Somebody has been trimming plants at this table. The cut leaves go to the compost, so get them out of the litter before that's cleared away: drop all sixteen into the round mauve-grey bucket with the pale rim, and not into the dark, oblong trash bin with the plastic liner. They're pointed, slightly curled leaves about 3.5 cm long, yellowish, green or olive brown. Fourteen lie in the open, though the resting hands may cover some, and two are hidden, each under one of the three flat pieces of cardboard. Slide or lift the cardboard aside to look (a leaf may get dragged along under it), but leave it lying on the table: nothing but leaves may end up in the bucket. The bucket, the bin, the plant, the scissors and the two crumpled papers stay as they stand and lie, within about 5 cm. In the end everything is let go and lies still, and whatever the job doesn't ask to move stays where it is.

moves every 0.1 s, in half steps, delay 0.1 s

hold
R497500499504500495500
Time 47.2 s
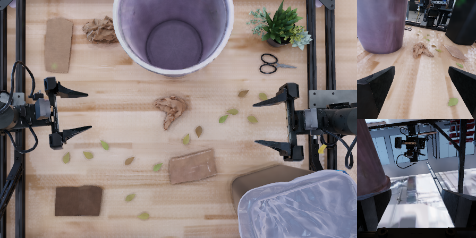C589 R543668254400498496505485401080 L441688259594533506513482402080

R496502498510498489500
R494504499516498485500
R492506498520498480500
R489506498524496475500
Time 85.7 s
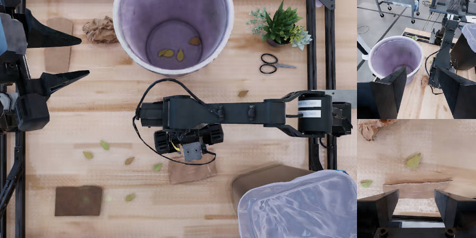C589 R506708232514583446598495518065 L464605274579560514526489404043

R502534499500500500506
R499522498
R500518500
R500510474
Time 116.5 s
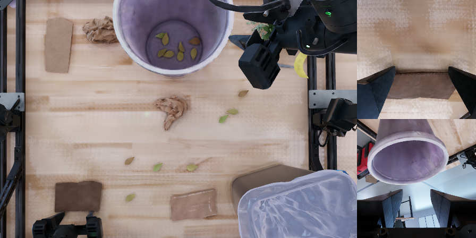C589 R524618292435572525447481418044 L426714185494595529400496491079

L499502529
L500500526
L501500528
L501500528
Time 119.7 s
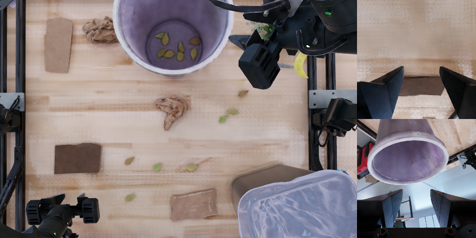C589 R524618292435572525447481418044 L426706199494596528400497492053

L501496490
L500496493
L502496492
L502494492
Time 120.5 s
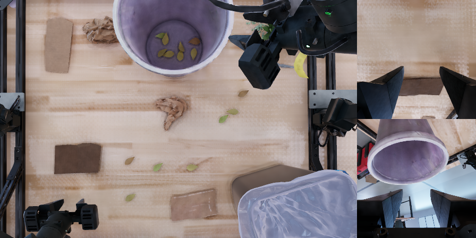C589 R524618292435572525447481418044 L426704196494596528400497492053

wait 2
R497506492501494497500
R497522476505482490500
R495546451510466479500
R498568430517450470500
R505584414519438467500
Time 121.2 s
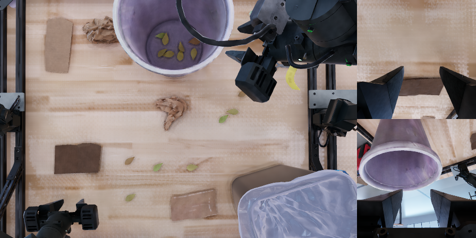C589 R523624285439577518459489409044 L426704196494596528400497492053

R515594405520428464500
R528596402522422464500
R537594405522422467500
R545588417518428469500
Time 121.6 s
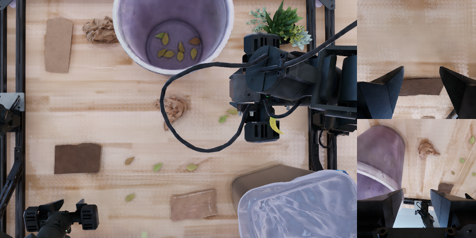C589 R526642267454589502509507401044 L426704196494596528400496492053

R544576434516436473500
R538556452512450481500
R527536471507470488500
R511514488502488496500
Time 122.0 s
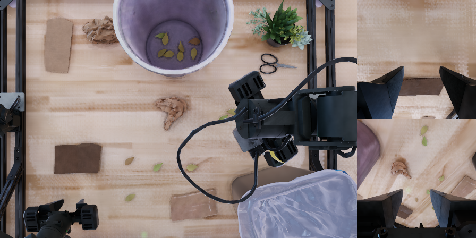C589 R533655254471596495551511415044 L426704196494596528400496492053

hold
hold
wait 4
R494512502502498499500
R483544504501492494500
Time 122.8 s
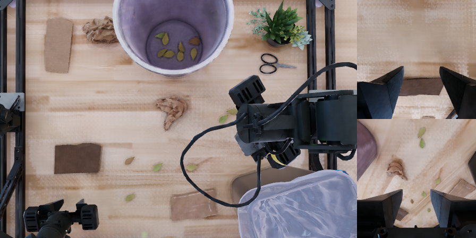C589 R534656254471596495551511415044 L426704196494596528400496492053

R475586509500486488500
R473624513499480484500
R483644513498478482500
R497648514496478483500
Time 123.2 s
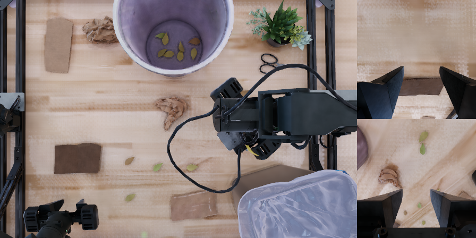C589 R529675256479597492561506421044 L426704196494596528400496492053

R510636512495478484500
R518608510495482489500
R516568506497490492500
R509528504
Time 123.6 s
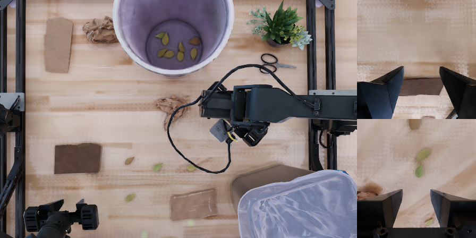C589 R531699258490599486571497430044 L426704196494596528400496492053

R503504501
hold
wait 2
L515502493495498503500
L553506483482494505500
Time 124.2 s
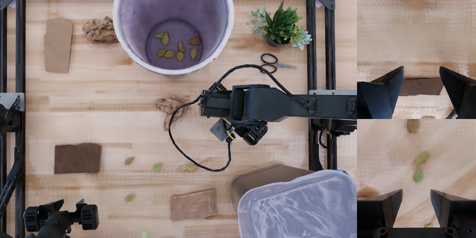C589 R531701258491599486572496430044 L426704196493596527401496491053

L604508477464492504500
L645506482454492498500
L660500495451494493500
L646494509460496490500
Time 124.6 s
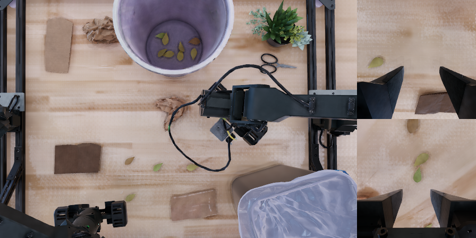C589 R531701258491599486572496430044 L447706193491600503401492487053

L600494515475500490500
L542498506490500495500
L506500501
hold
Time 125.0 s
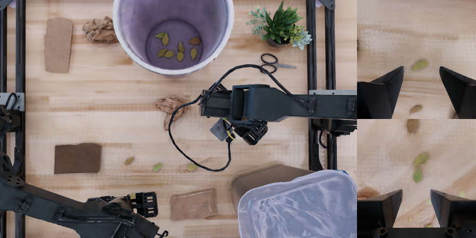C589 R531701258491599486572496430044 L464705194496599487401494487053

hold
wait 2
R500502500 L501504502500512500491
L502508503500524500491
R500504500 L501510502502532499494
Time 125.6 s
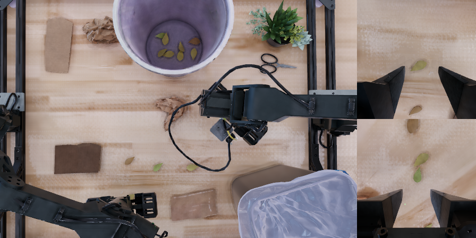C589 R531701258491599486572496430044 L464706195494599487400494494045

R500504500 L501510502502532499500
R499504498 L501512502500530500500
R500506500 L501516502500530500500
R500508500 L501520502502530499500
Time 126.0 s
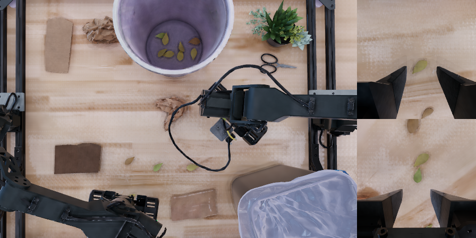C589 R531702258491599486572497430044 L464708195492599488401493513044

R500510500 L501520502502530499500
R500516500 L502516499500530500500
R501522502 L500514500500528500500
R500528500 L500512500500524500500
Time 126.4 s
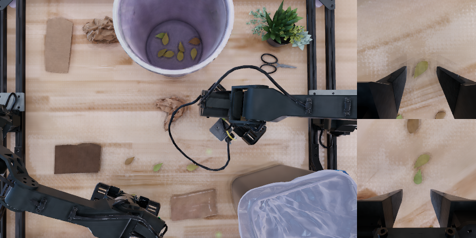C589 R531704258491599486572497430044 L464712195490599490406493533044

R500528500 L500510500502520499500
R502526499 L501508502502516499500
R502528499 L503506501499514498500
R500530500 L503506501500514500500
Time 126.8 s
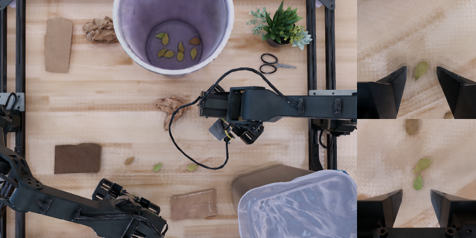C589 R531709258491599486572497430044 L463713196489599491411494545044

R500530500 L499506498500514500500
R500520500 L500504500500510500500
R502516499 L500506500502512499500
R500514500 L500506500502518499500
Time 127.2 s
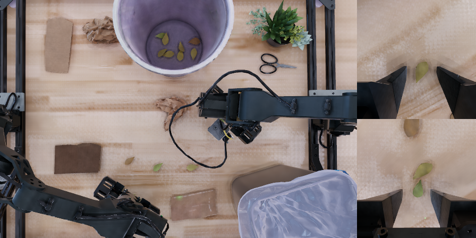C589 R531714258491599486572497430044 L463714196488599492415494552044

R501510502500498500460 L500504500500514500460
R502504499500500500460 L500502500500504500460
R502502499500500500469 L500502500500500500469
R502504499500500500486 L500502500500500500483
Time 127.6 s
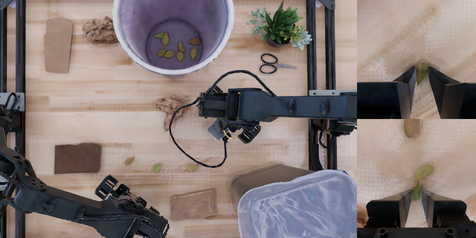C589 R531715258491599486572497430015 L464715195488599493419494558018

R501502502500500500487 L498502501501500502483
R502502499500500500487 L498502501501500502483
R500478500 L500478500
R503454501 L500454500
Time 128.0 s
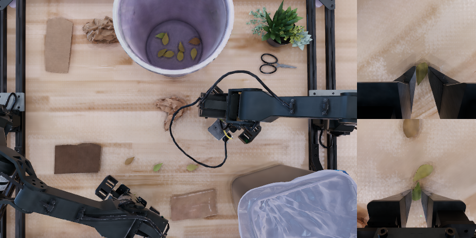C589 R531715258490599486572497430014 L464714195487599493419494558017

R497424502 L499424529
R497412499 L500408557
R497442499 L502440541
R499480498 L499478513
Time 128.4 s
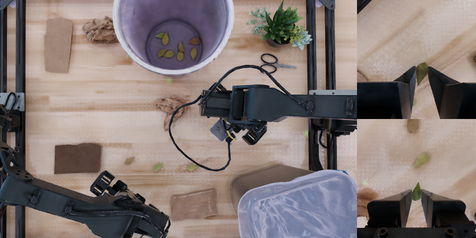C589 R531701258491599486572497430014 L464701202487599493419493558017

L500500496
hold
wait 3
R498482501499504503490 L503482508498492497490
R498468501500508504490 L506466517496482493490
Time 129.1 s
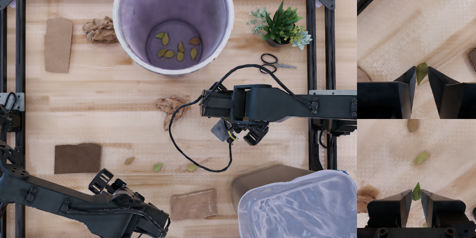C589 R531700258490599486572497430014 L464699202487599493419494558017

R498448501501512509490 L508450531494470490490
R498442501502516511490 L509442540490466488490
R498440501502516511490 L511440547489464486490
R499444498502514511490 L511444555490464488490
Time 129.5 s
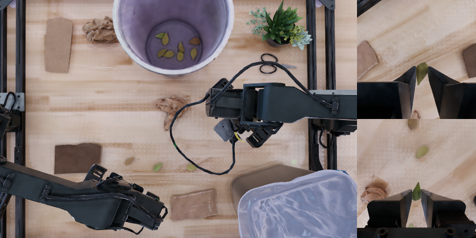C589 R531690258484598488565501424014 L466689209497599486409503540017

R499448498501512509490 L512450556491462489490
R500450500501512509490 L513452558490462488490
R498452501501512509490 L514454560491464486490
R498456501501512509490 L513456561490464488490
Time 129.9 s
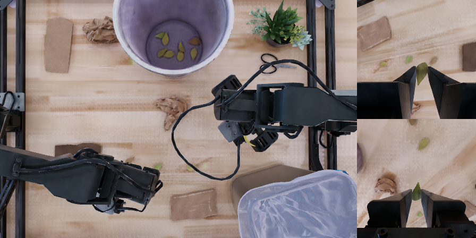C589 R531679258477597491558506419014 L469679220510598481402513515017

R499458503500510507490 L512458564490462488490
R499458503500510507490 L512460564490462488490
R495458508501510509490 L515458564491464486490
R493458512503512508490 L515458564491464486490
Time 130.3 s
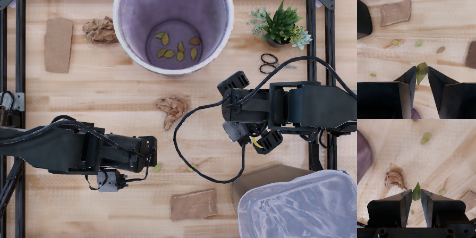C589 R531671259471596493552509415014 L472671233524595480403522488017

R492458517503512508490 L513458565490464488490
R493456519501512509490 L513458565490462488490
R489458524501512509490 L515458564490462488490
R488458526501512509490 L515458564490464488490
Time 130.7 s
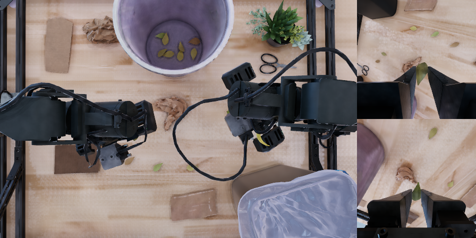C589 R530663262465594497544513411014 L475663245537591482412528462017

R487458532501514509490 L515456564491464486490
R486458535502514511490 L513458565491464486490
R482456540500516512490 L515456564491462486490
R482458542500516512490 L513458565490462488490
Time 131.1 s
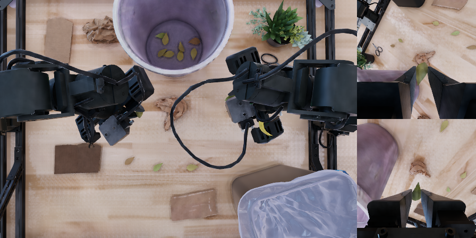C589 R527655269459591501534517408014 L478654258549586488428533439017

R480458546500516512490 L513456565489462486490
R478460547502516511490 L513458565491464486490
R477458553503518512490 L516460566491464486490
R475458558501520513490 L516460566490464488490
